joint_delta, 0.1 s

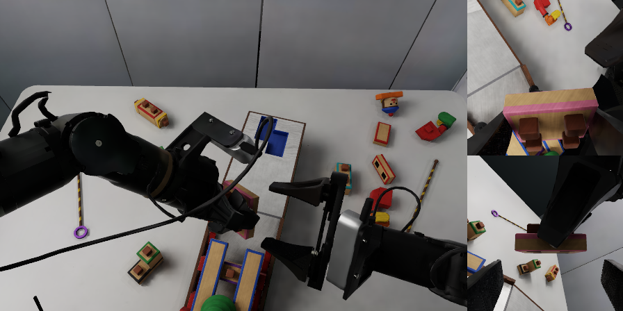R joints 31 65 -13 -51 -50 -23, 170 -50 234, 37 92 -15, 58 -10 81, 82. L joints -42 77 -58 -36 47 19, 187 8 235, 10 -64 -76, -68 -60 41, 63. Camera -35 5 665, 58 1 -81, 1 -100 0

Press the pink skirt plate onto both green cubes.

R476473510462496529499 L500500500500500500487
